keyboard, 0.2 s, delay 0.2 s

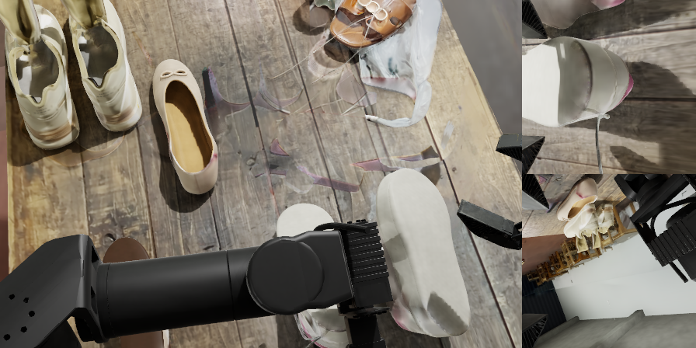R 244 668 300, -89 1 45, 16 -93 34, 108. L 87 881 212, -9 98 17, -98 -6 -20, 103. Camera 964, 0 92 40, 100 0 0

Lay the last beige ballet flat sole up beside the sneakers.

R> x1 L> a12 r23 w10 i1 x1
